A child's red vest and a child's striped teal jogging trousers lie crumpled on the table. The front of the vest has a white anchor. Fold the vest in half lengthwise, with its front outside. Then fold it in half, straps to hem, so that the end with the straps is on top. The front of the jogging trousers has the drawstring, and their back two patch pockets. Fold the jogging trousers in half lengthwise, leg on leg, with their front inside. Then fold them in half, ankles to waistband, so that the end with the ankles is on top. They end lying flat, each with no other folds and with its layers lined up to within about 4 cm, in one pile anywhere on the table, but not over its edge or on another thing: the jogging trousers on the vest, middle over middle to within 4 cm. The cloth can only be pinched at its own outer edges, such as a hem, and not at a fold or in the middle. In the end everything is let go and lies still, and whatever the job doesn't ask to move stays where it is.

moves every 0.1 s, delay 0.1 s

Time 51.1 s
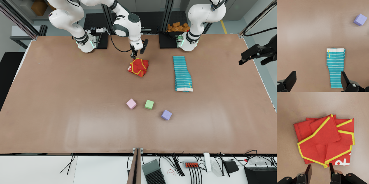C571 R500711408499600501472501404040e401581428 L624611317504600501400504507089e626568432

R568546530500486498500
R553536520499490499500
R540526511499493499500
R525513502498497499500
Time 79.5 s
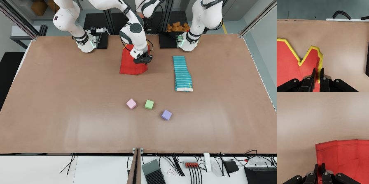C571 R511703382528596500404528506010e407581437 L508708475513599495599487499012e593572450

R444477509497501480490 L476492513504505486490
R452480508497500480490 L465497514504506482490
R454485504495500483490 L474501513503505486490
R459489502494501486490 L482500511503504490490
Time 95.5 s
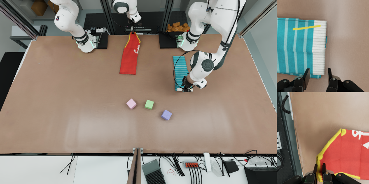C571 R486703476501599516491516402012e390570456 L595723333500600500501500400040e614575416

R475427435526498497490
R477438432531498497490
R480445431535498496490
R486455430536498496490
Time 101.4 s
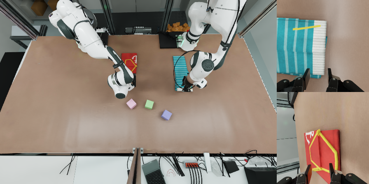C571 R473725381507550586496587450040e411619396 L595723333500600500501500400040e614575416

R500492492500500500500
R500487487
R500481491492500501500
R501477498485499501500
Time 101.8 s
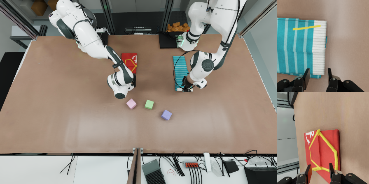C571 R473724379507552585497586449040e411615398 L595723333500600500501500400040e614575416

R502481519474499503500
R500485528476499503500
R497489549469499505500
R492492543476499504500
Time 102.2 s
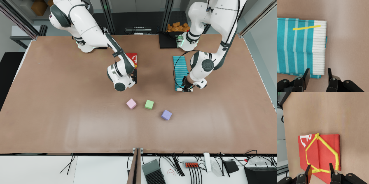C571 R477720384506574567497567426040e409598411 L595723333500600500501500400040e614575416

R491499554468500504500
R490499542475500503500
R492502554465501504500
R494502560461501503500
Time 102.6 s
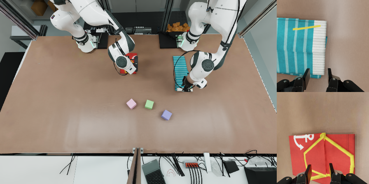C571 R476721396503589545497545411040e405584427 L595723333500600500501500400040e614575416

R498503566457501503500
R499500561465500501500
R500498547475500499500
R500497520486501499500
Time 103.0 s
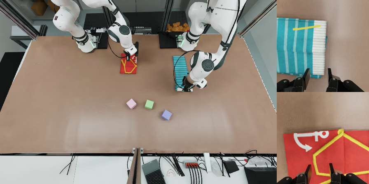C571 R475723417499600507498506400040e400575442 L595723333500600500501500400040e614575416

R501496497493503499500
R504496487497503499500
R506496486498503499500
R507496490499503500500
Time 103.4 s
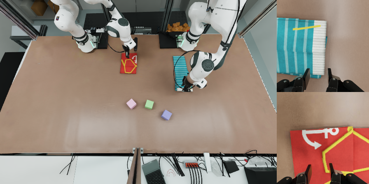C571 R474723418500600502498502400040e397573446 L595723333500600500501500400040e614575416

R507497493
R507497494
R506497495
R505498496
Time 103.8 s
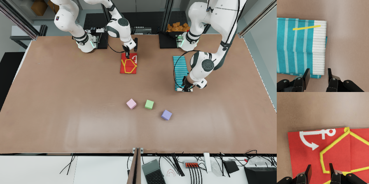C571 R475722416501600501496501400040e397573445 L595723333500600500501500400040e614575416

R502500498
hold
R499502502
R500503503
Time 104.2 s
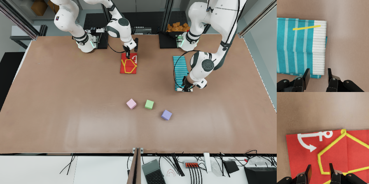C571 R476722416500600501495501400040e397573445 L595723333500600500501500400040e614575416

R500503502
R501503501
R500502499
R501502499
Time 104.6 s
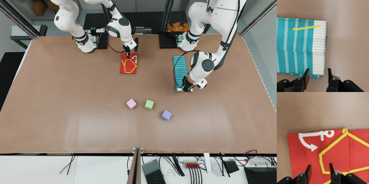C571 R476722416500600501495501400040e398573445 L595723333500600500501500400040e614575416

hold
hold
hold
hold
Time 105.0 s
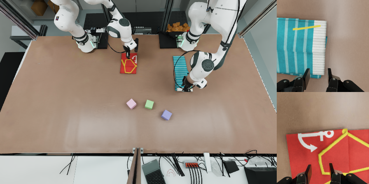C571 R476723416499600501495501400040e398574445 L595723333500600500501500400040e614575416

hold
R500504500 L500506499
R500510501500499499500 L500511498
R501519501 L501522496500501500500
R502527501499498499500 L501532494500502500500
R504529500 L501536495
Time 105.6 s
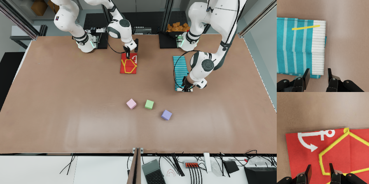C571 R475727417498600501496501400040e401575444 L595725332500600499501499400040e614577414

R504527499 L501537495
R505519498 L500530495
R505512497 L498522494
R505505497 L497515493
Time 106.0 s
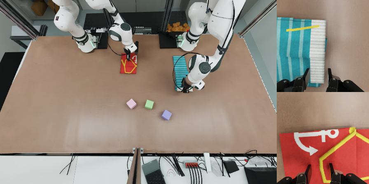C571 R475733417498600501497501400040e405578444 L596732333501600499500499400040e613579410

R504502498 L497511493
R503500498500499497460 L497509493501501501460
R503500499500499497460 L498509494501501501460
R503500499500499497460 L498510494501501501462
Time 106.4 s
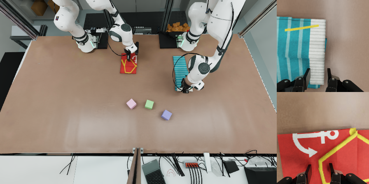C571 R476733417498600500496500400019e406578443 L596732333501600499500499400016e612580409

R502501499500499498474 L498510494501501501480
R500501500500499498487 L498509495501500501488
R499501500500499499487 L498508496501500501488
R498501500500499499487 L498505497501500501488
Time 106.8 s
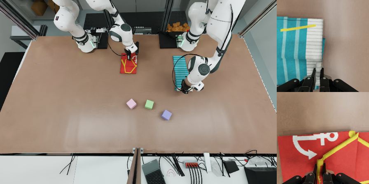C571 R477733416500600500497500400013e406578443 L595734331500600500499500400011e612581408

R498501501 L499502499
R497501501 L500501502
R497500501 L500499503
R497500501 L500498502
